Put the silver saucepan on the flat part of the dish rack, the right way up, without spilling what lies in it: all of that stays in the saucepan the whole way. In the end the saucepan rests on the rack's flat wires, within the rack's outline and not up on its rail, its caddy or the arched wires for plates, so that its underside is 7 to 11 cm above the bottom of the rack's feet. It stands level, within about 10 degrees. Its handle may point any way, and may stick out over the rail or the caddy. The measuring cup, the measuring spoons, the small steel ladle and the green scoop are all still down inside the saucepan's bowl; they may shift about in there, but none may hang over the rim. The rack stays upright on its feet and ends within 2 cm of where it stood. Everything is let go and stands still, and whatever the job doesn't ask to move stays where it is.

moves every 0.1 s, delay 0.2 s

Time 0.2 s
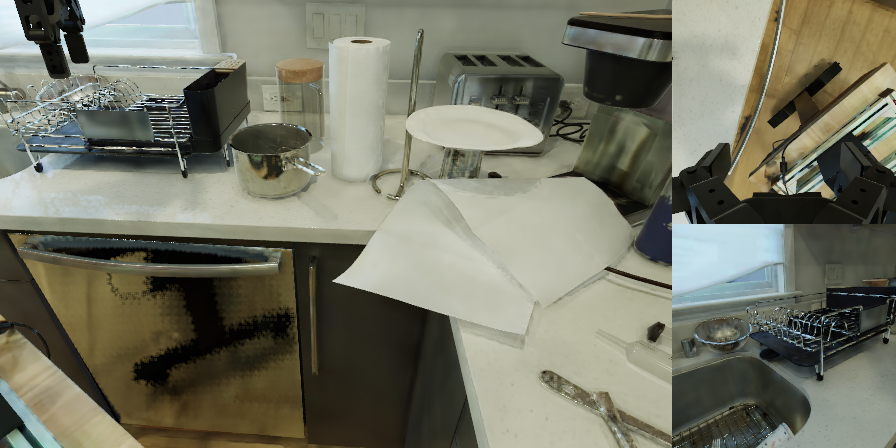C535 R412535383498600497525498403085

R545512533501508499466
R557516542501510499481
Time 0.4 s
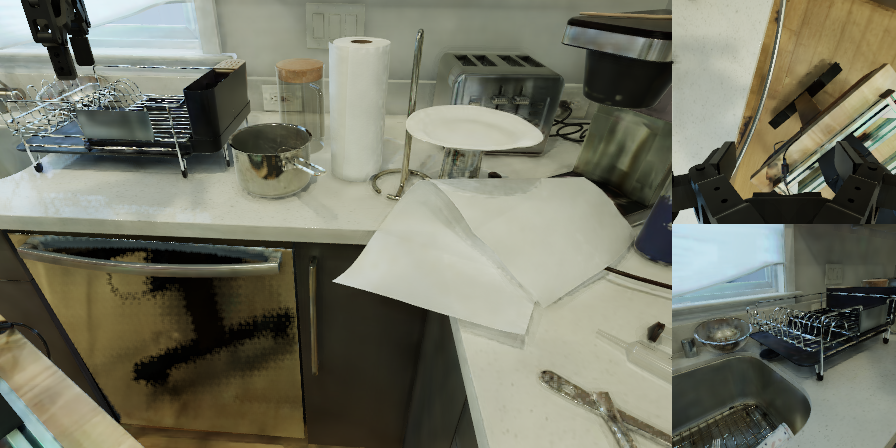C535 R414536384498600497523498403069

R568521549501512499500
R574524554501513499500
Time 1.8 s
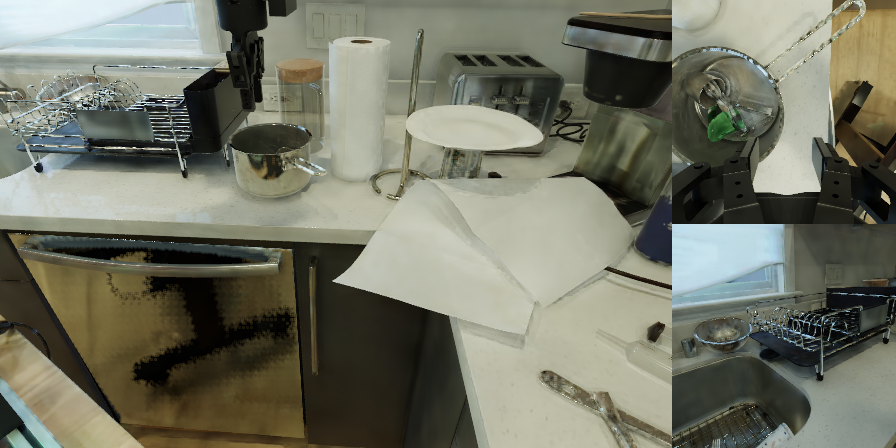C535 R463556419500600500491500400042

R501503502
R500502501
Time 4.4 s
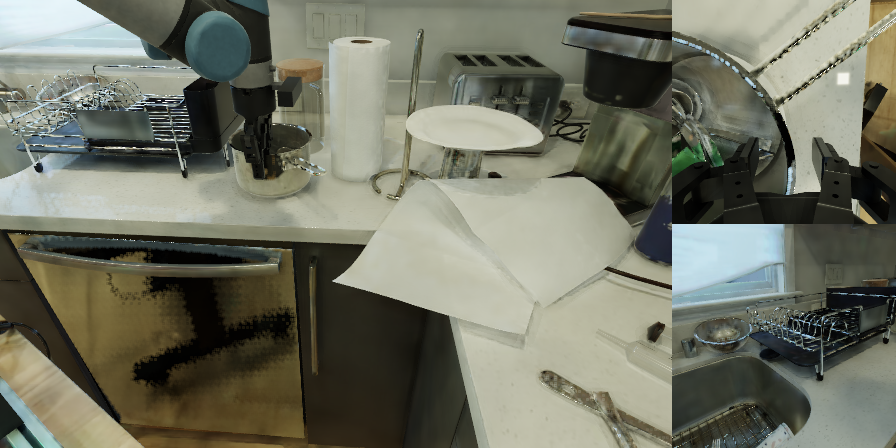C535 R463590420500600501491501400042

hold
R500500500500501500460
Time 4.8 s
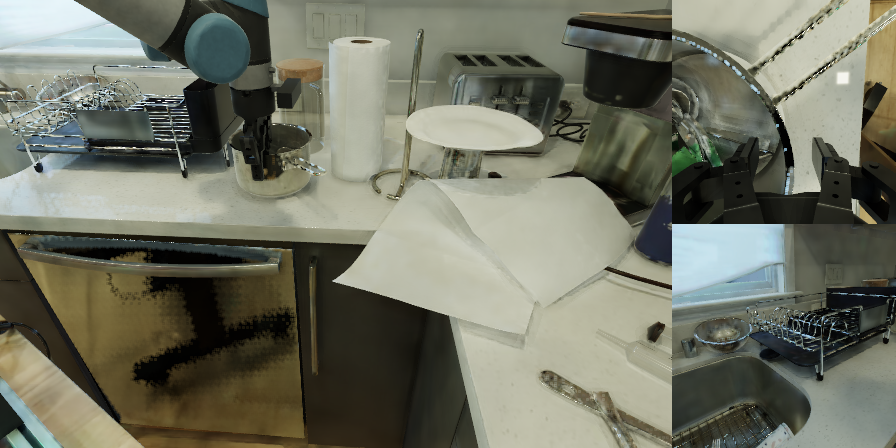C535 R463590420500600500491500400042

hold
R500500500500500500466
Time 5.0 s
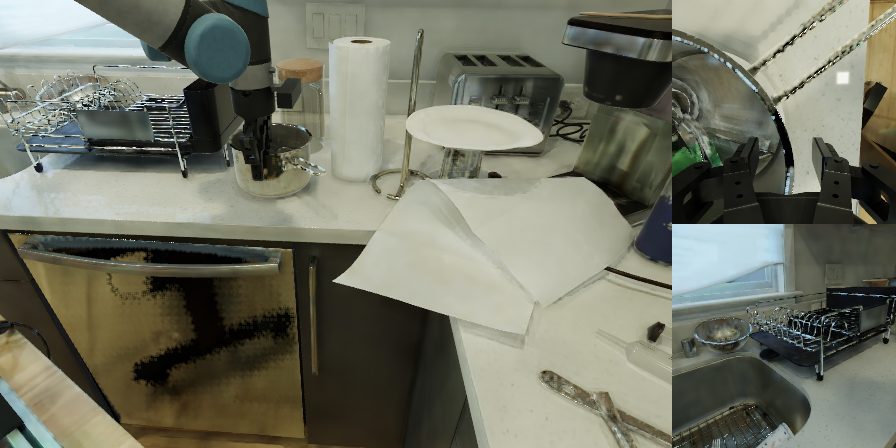C535 R463590420500600500490500400038

R500500500500500500481
R500500500500500500495
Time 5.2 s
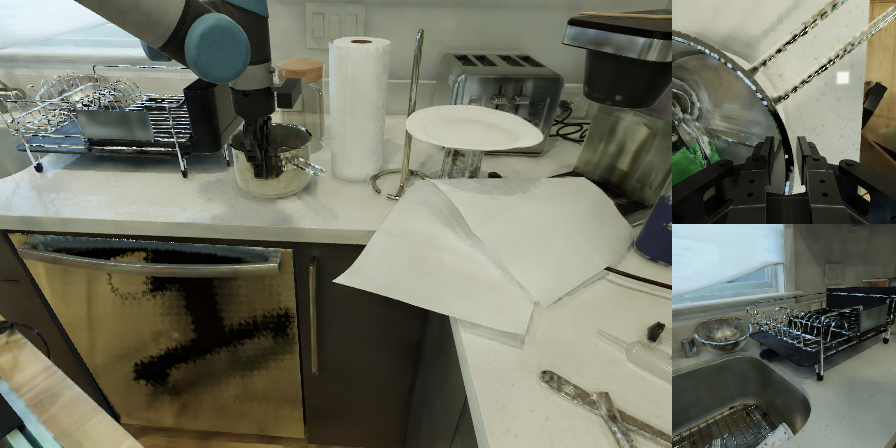C535 R463590420500600500490500400012

R500500500500500500495
R500496499500500500495
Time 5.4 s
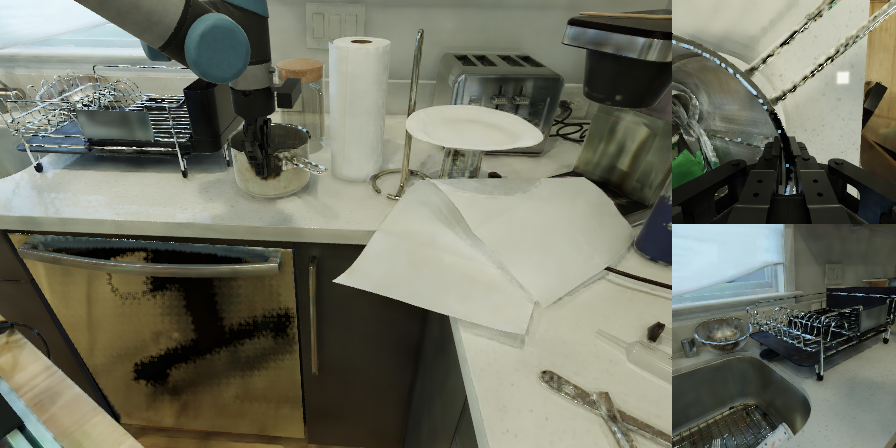C535 R463590420500600500490500400005

R500491499
R500478498
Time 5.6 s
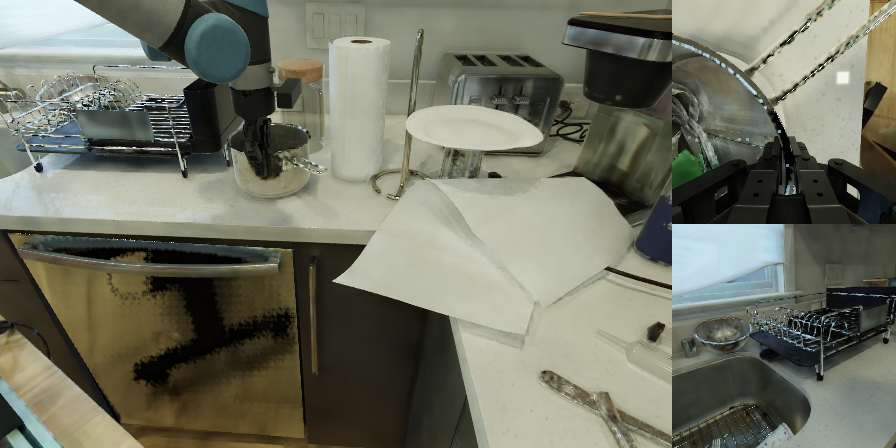C535 R463590420500600500490500400005

R501465498
R502445497
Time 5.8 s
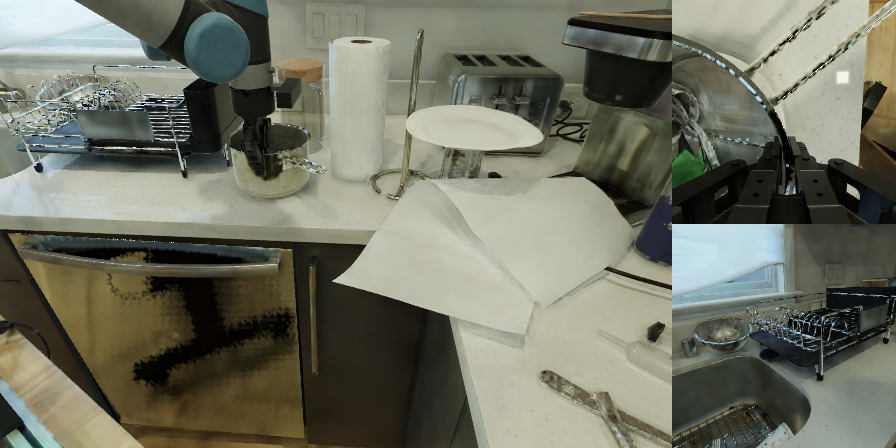C535 R462590420500600500490500400005

R503428496
R503412496
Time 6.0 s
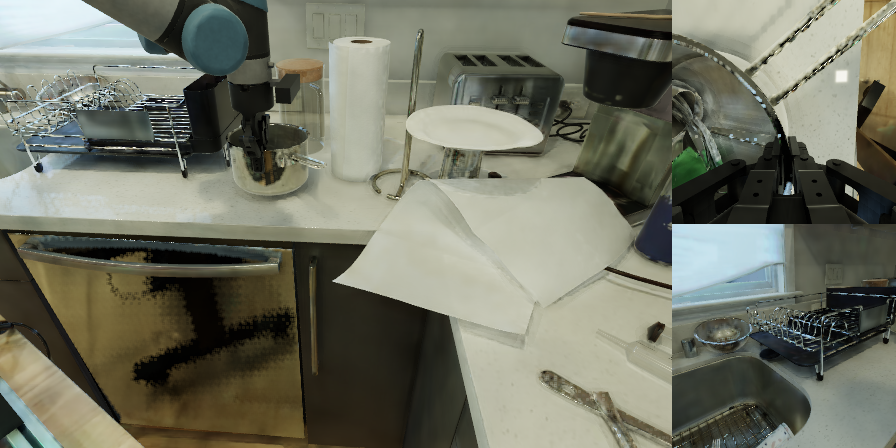C535 R462587419499600500490500400005

R503401495501501499495
R501394496501503499495
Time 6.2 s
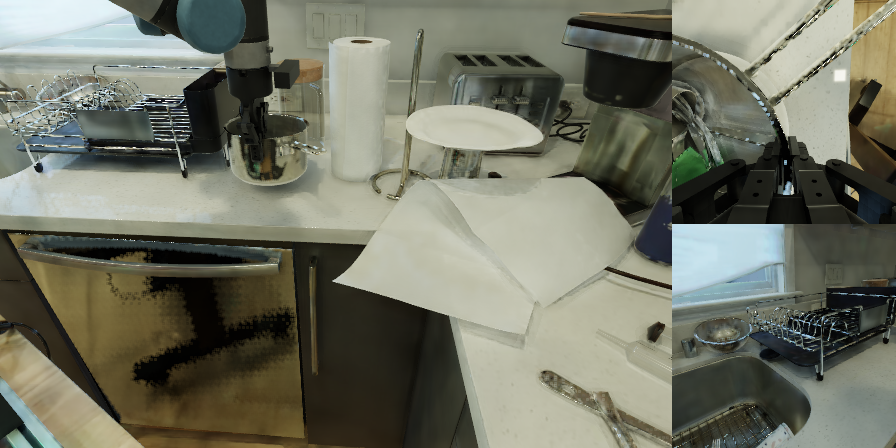C535 R462579419499600500490500400005

R499390496501504499495
R484394505502505499495
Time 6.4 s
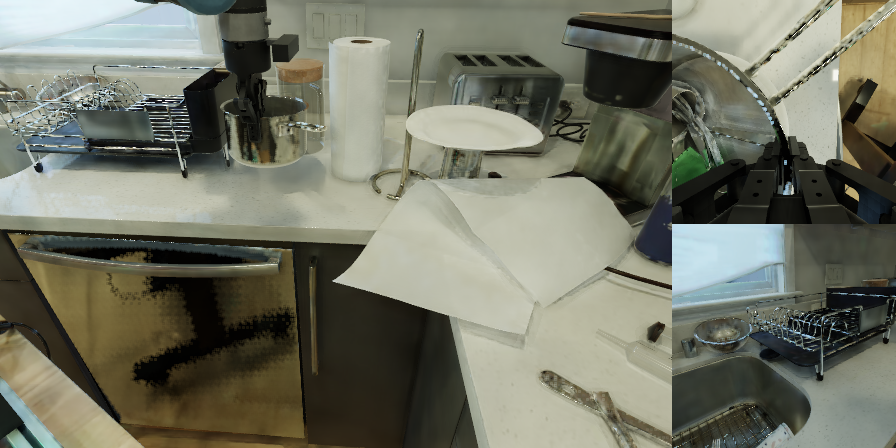C535 R462569418499600500490500400005

R471400514502506498495
R451420528503507498495
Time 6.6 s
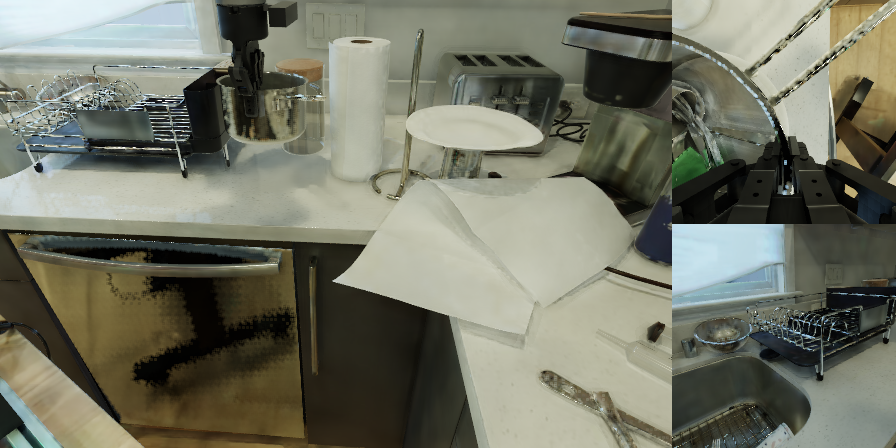C535 R462556418499600500489500401005

R435439539503508498495
R423460548503509498495
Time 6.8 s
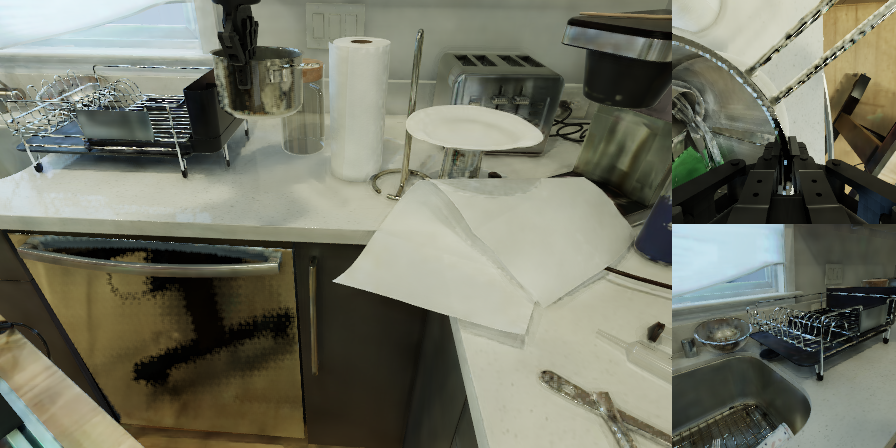C535 R459545419499600500486500401005

R415475552503509498495
R410484553503509499495
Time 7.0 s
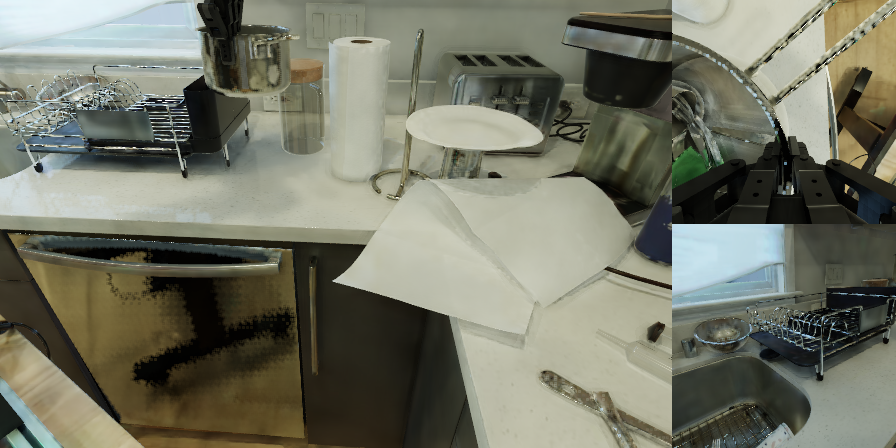C535 R452537423500600501483501401005

R407489553503509499495
R405493551503509499495
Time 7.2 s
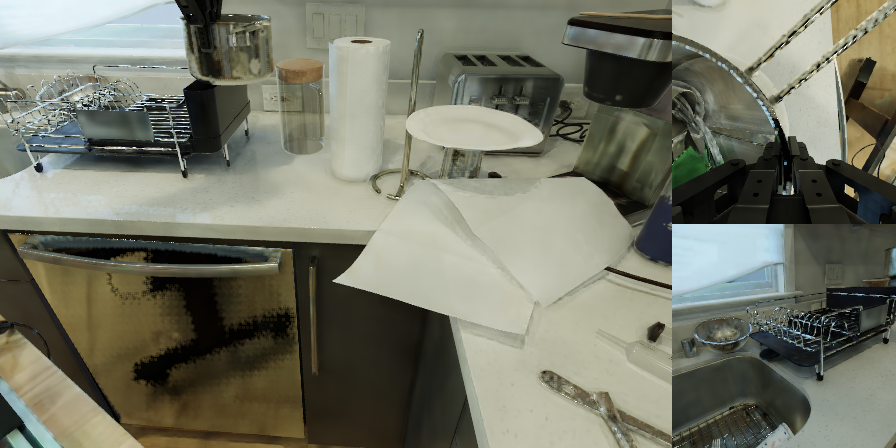C535 R442534429500600502479502402005

R403495549503509499495
R402496547503508499495
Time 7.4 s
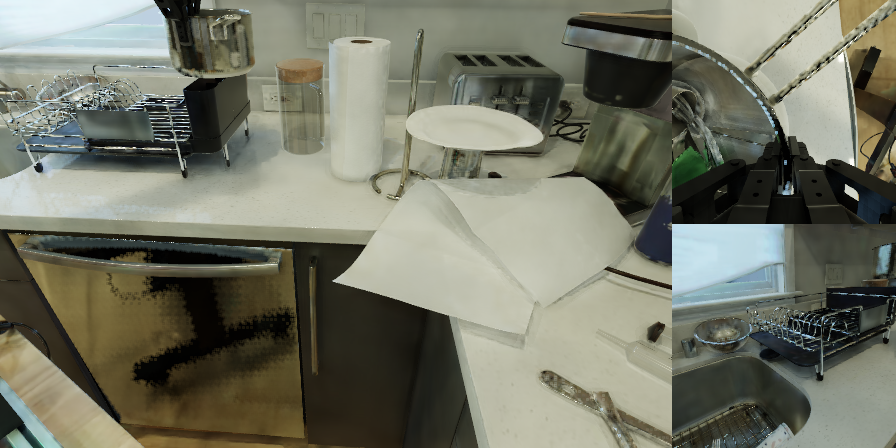C535 R431533436501600502476502403005

R401497546503507499495
R405502545503506499495
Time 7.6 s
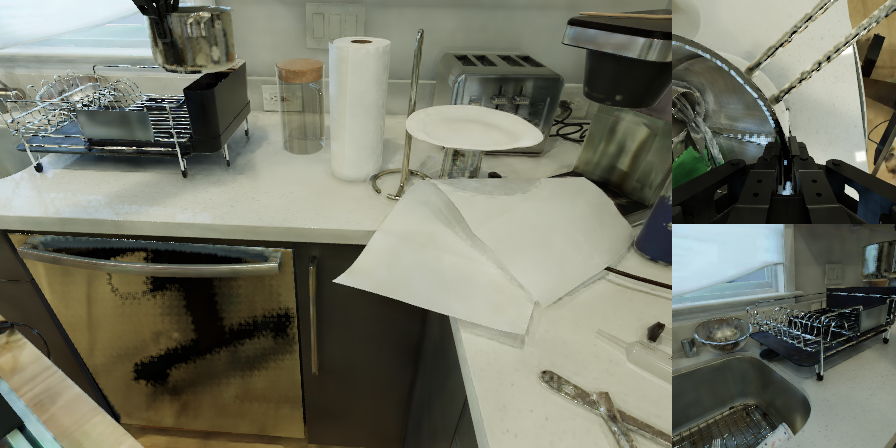C535 R420533442501600503472503404005

R410506545503505499495
R426512543503504499495
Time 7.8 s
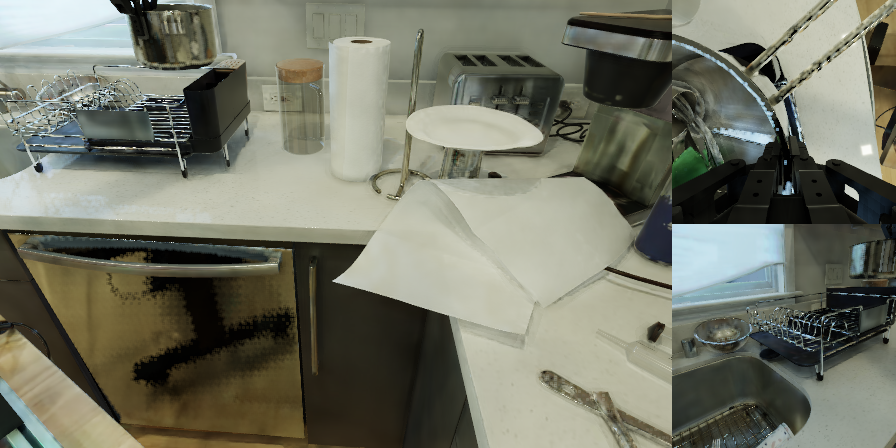C535 R408533447501600504469504405005

R441517540502503499495
R460518533
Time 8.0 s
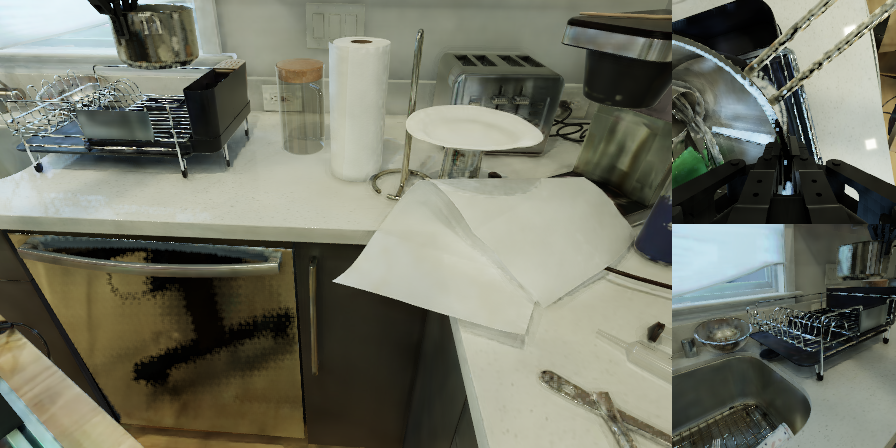C535 R397534452501600505467505406005

R475517526
R487511518
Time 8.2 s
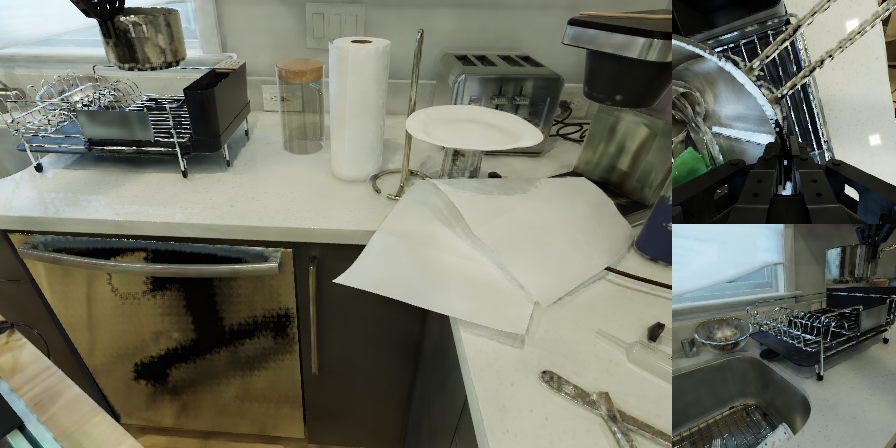C535 R389537457501600505465505406005

R494505512
R498500508
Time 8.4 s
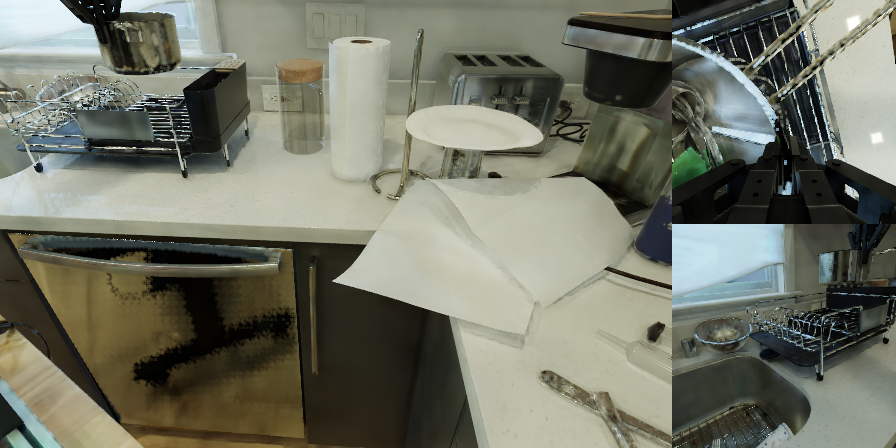C535 R385539460502600505465505407005

R499498505
R500496504
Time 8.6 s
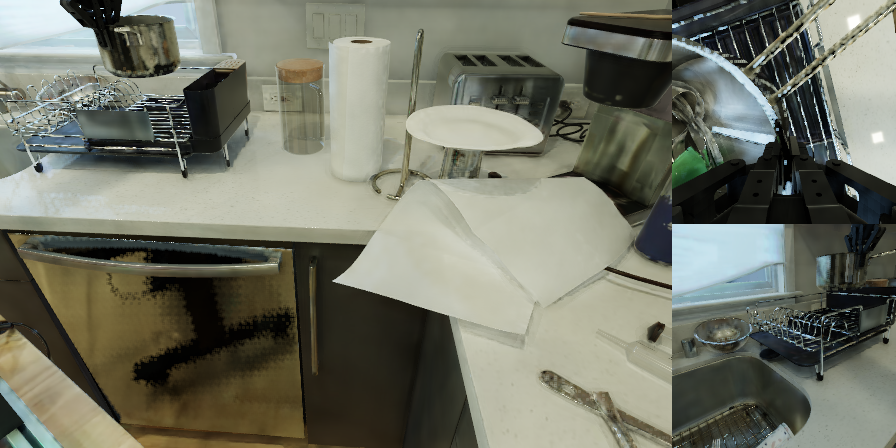C535 R384541461502600505465505407005

R500497502
R500497501
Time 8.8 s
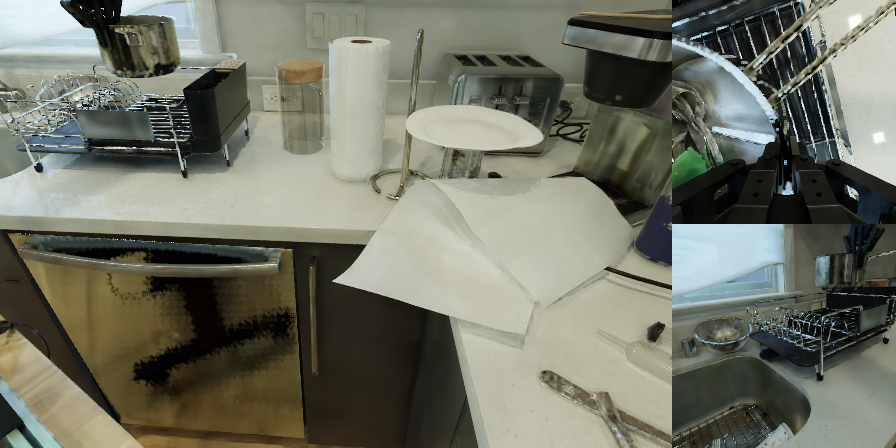C535 R384541462502600505465506407005

hold
hold
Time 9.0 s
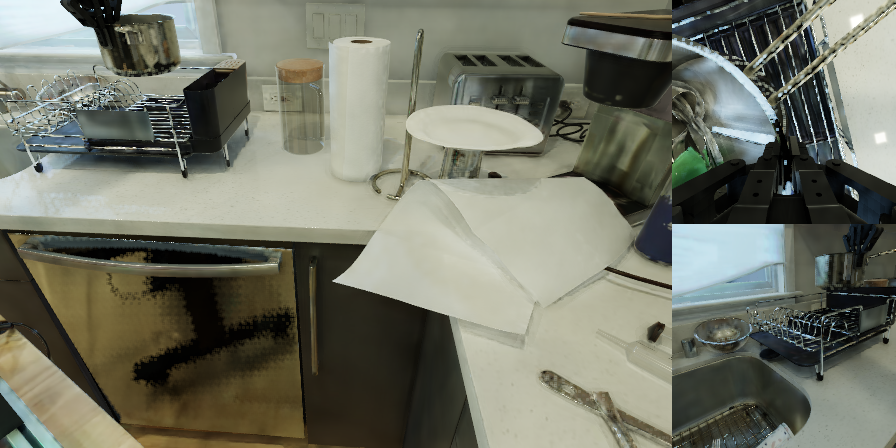C535 R384540463502600506465506407005

hold
hold
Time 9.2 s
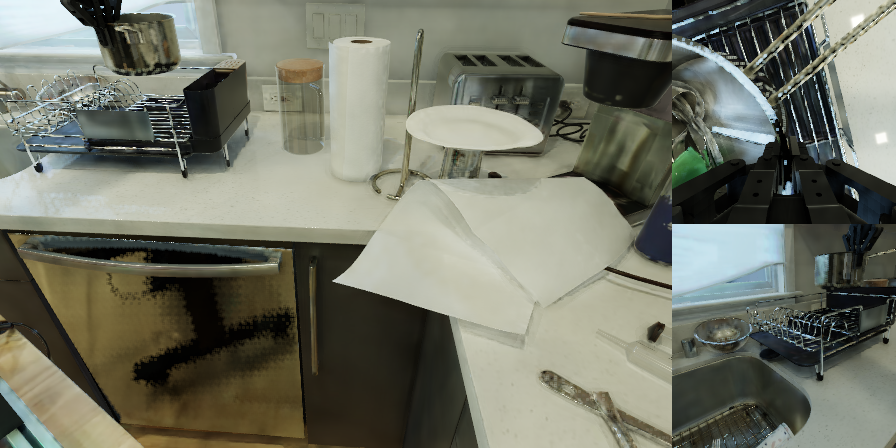C535 R384540463502600506465507407005

hold
R502503496
R504507494
R507519490
R510531487
R509544489
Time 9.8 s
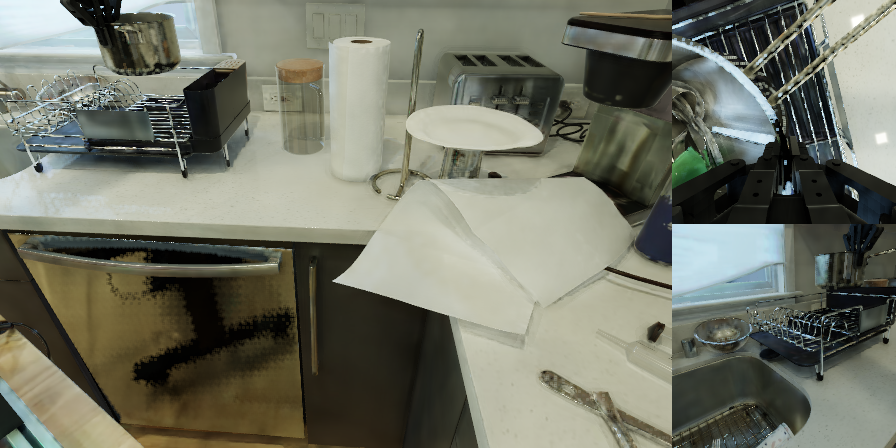C535 R384540462502600506465507407005

R507553491
R505557494
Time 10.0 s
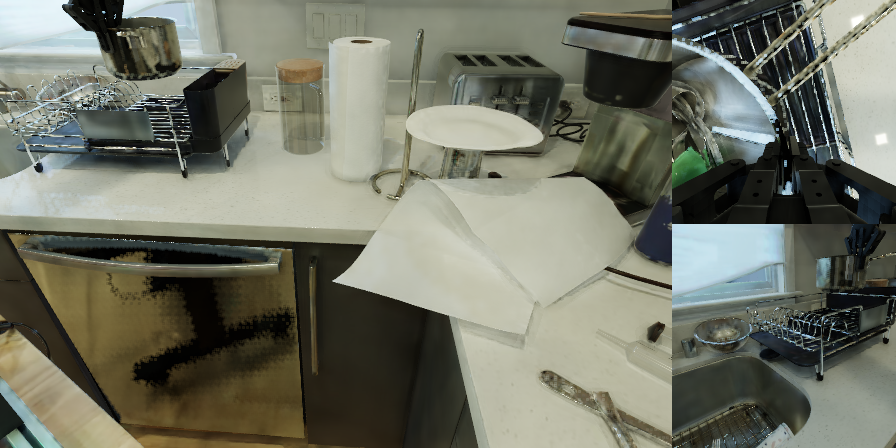C535 R385543461502600506465507407005

R503559496
R502551497
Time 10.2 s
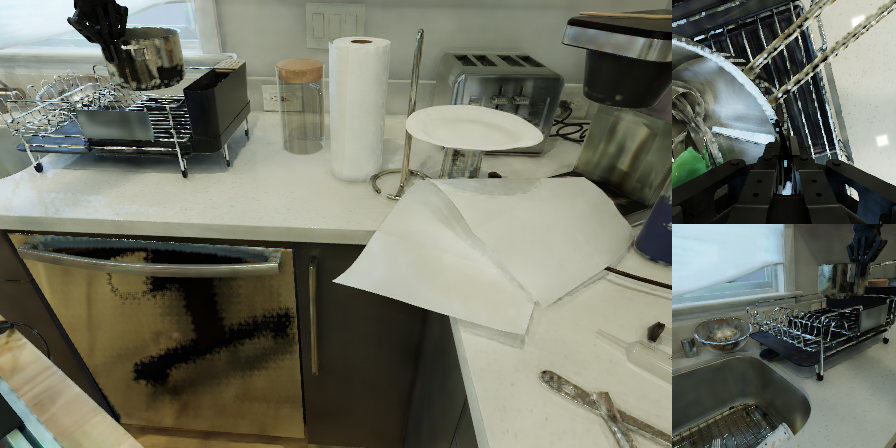C535 R386549460503600506465507407005

R501542498
R501532498
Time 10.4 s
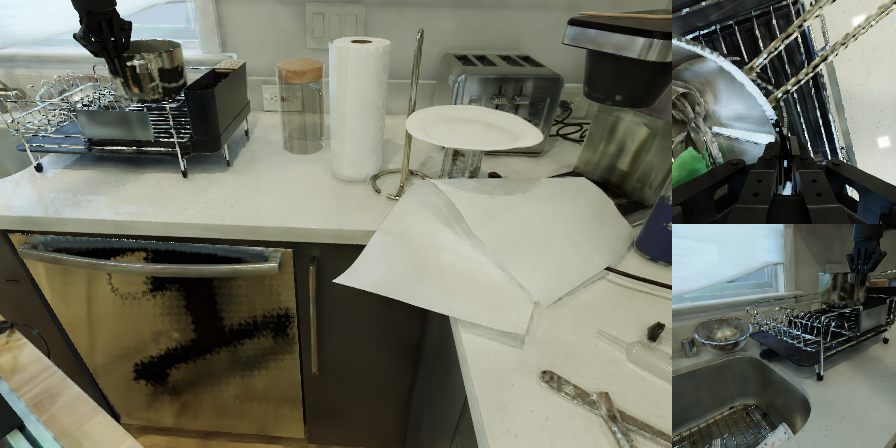C535 R387555460503600507465507407005

R501525498
R501519498
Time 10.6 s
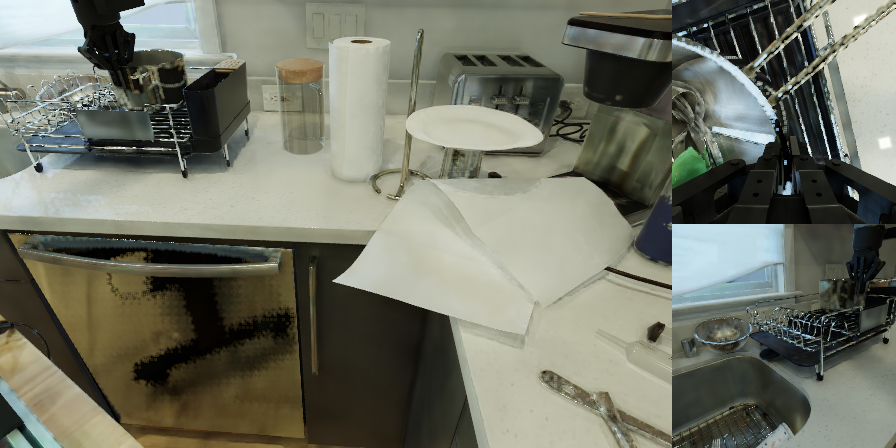C535 R387560460503600507465507407005

R501516498
R501512498
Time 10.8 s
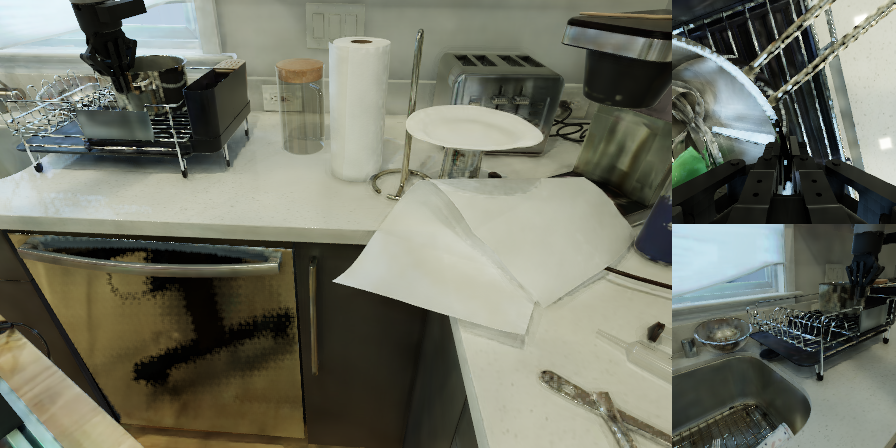C535 R387563459503600507465507407005

R501509499
R501507499
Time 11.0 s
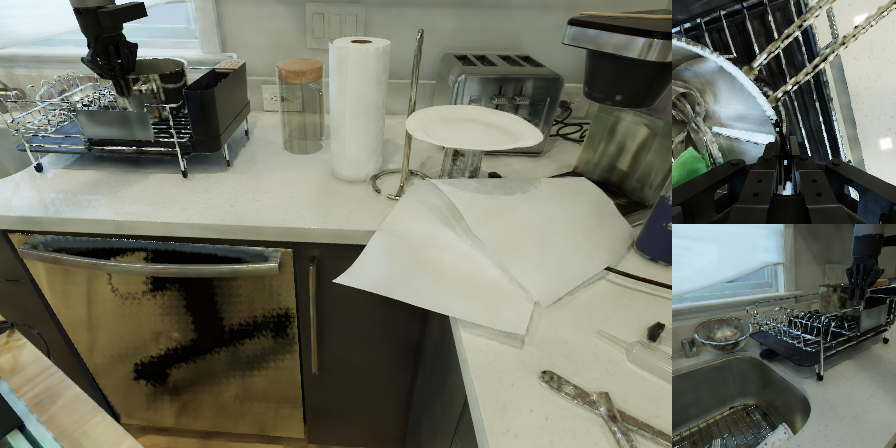C535 R387564459503600507465507407005

R500506499
R500505498
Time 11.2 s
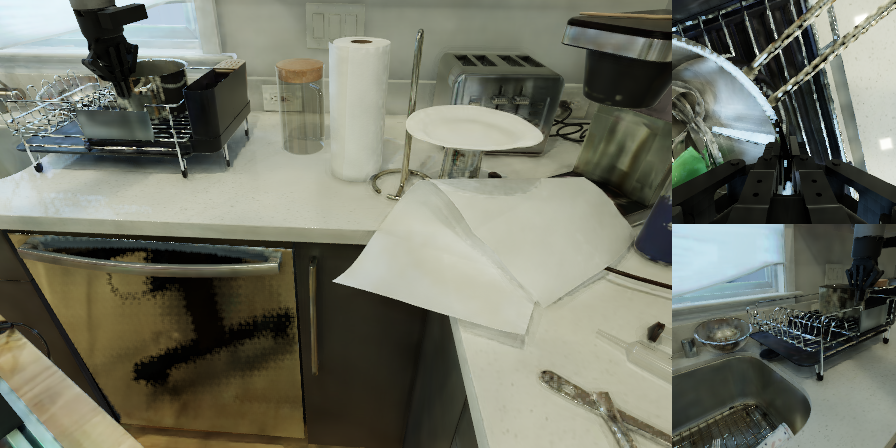C535 R387565459503600507465507407005

R500505498
R500505498
R501504499
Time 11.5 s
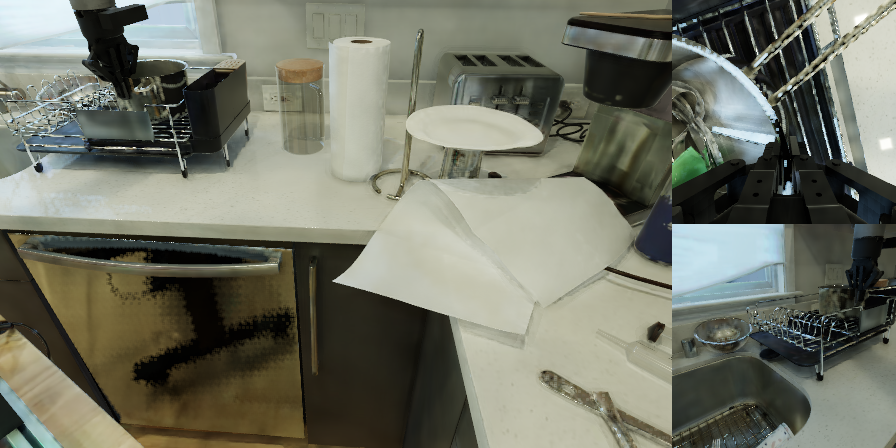C535 R387565459503600507465507407005

R501502499
R500501500
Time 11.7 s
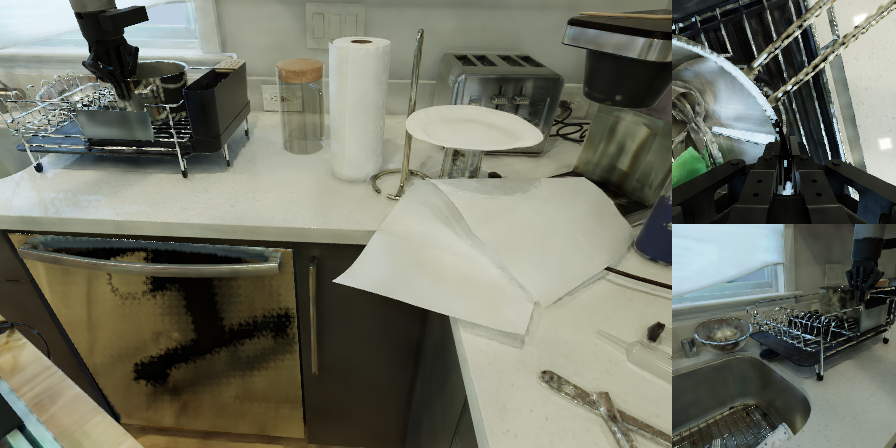C535 R387566459502600506465507407005

hold
R500499500500500500540
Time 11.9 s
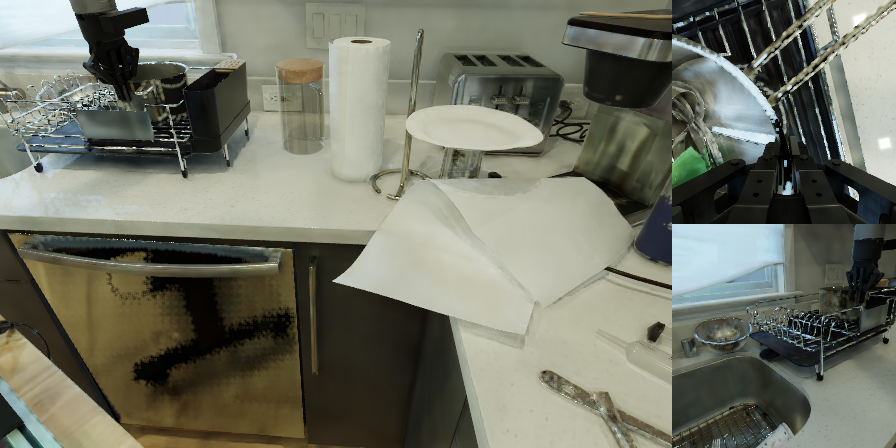C535 R387566459502600506465506407005

R500499500500500500540
R500499500500500500540
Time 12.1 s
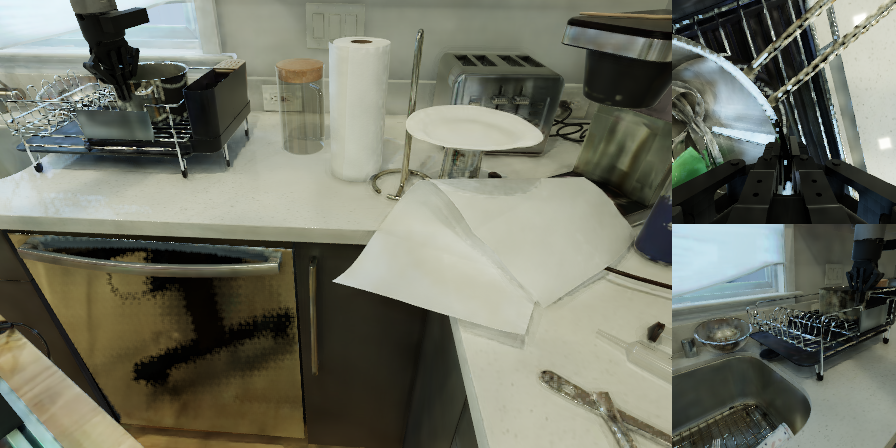C535 R387566459502600506465507407005

R500499500500500500540
R500494500500500500540
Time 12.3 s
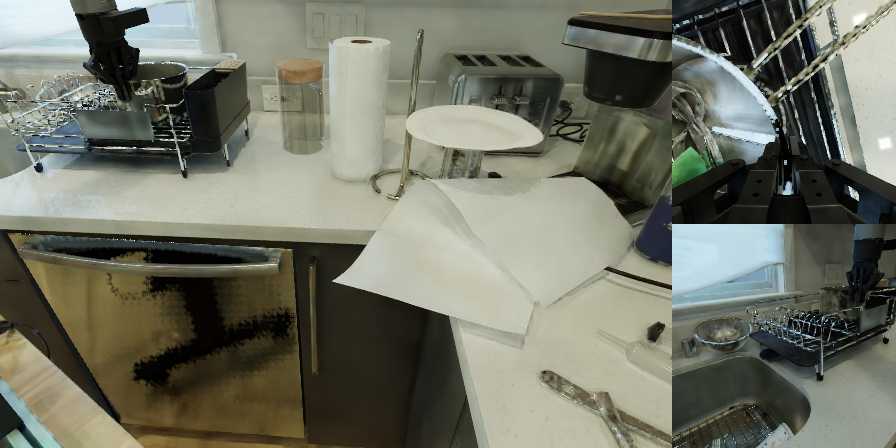C535 R387566459502600506465507407008

R500489499500500500540
R499474497500500500540
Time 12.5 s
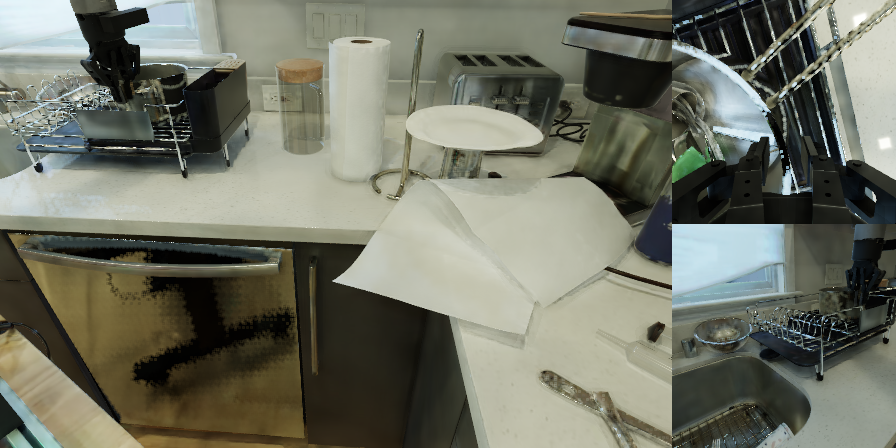C535 R387566459502600506465507407034

R499460495500500500540
R499444487500500500537
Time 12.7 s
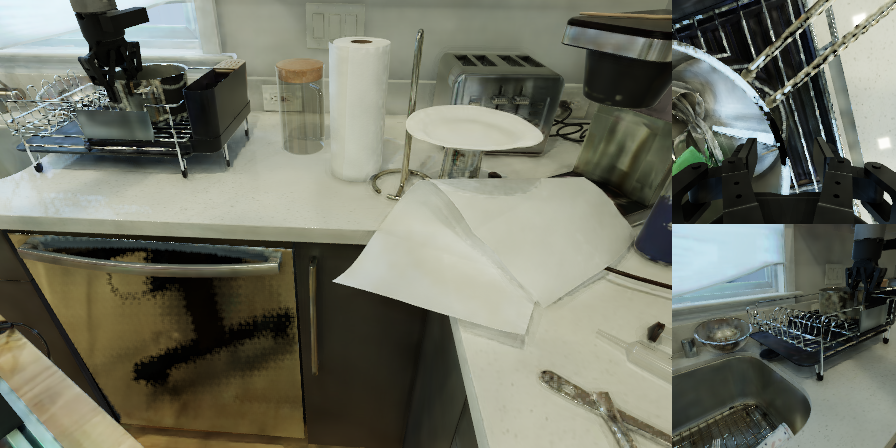C535 R387566459502600506465506407046

R499431480501500500527
R499431472501500500512
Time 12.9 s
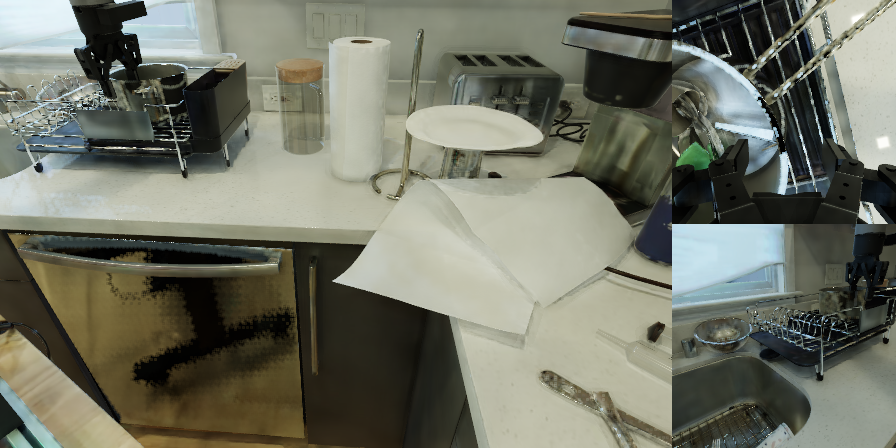C535 R387562458502600506465506407065

R498435467
R499449469
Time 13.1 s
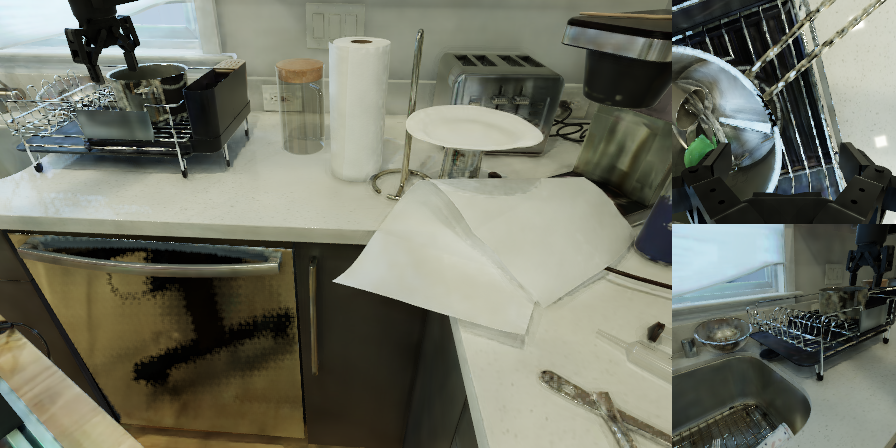C535 R386554456502600506465506407084

R499462473
R499475481
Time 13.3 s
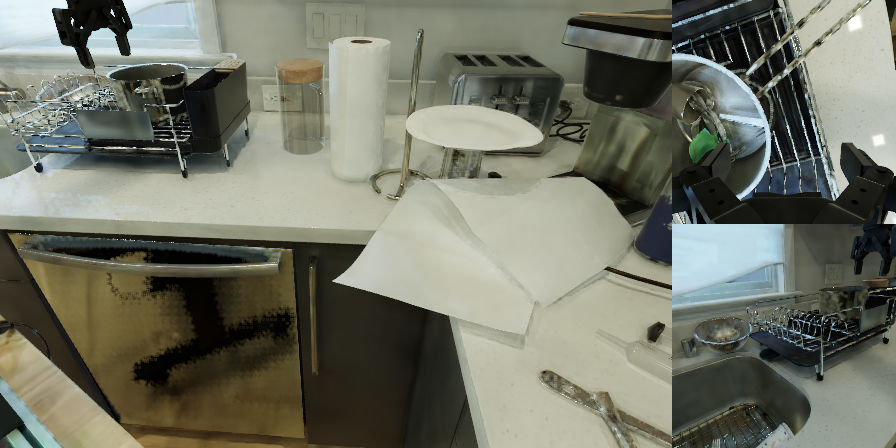C535 R386547452502600506465506407085

R500485488
R500491493
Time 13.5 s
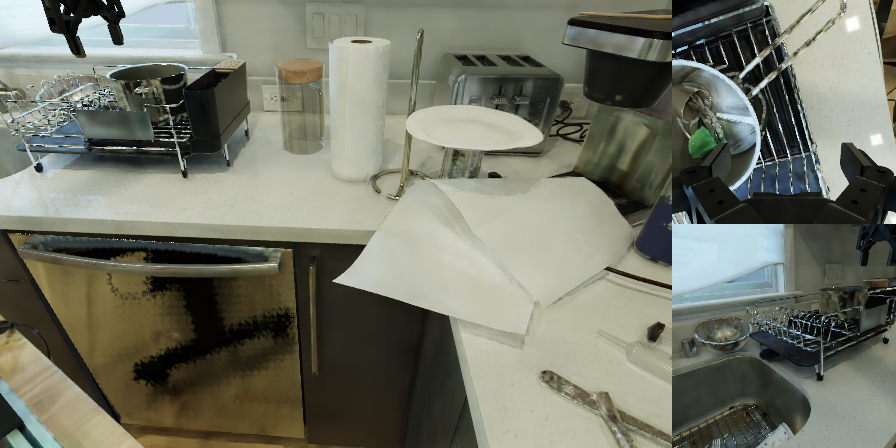C535 R386542449502600506465506407085

R500496496
R500498498
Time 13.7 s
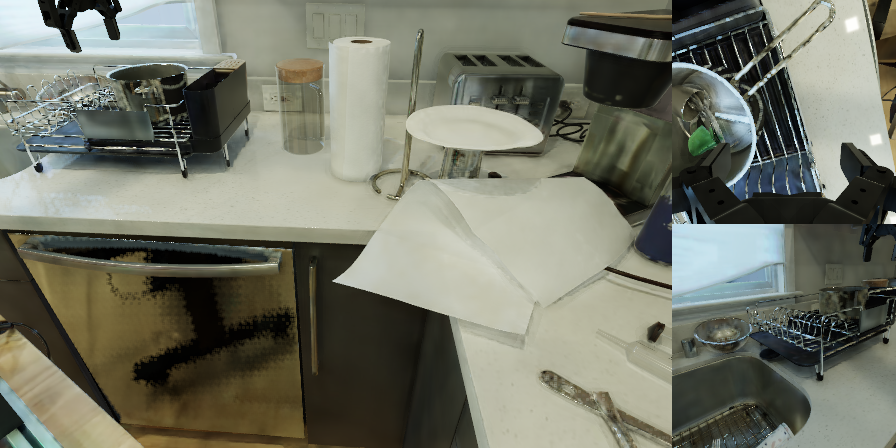C535 R386540447502600506465507407085

hold
hold
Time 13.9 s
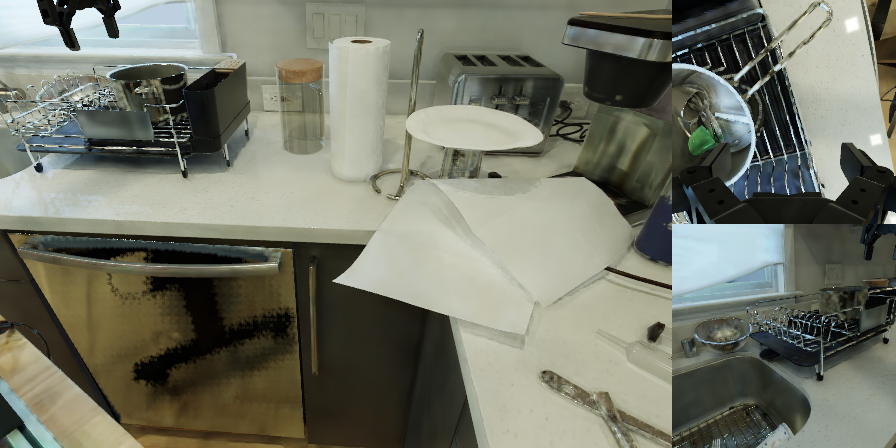C535 R386539447502600507465507407085

hold
hold
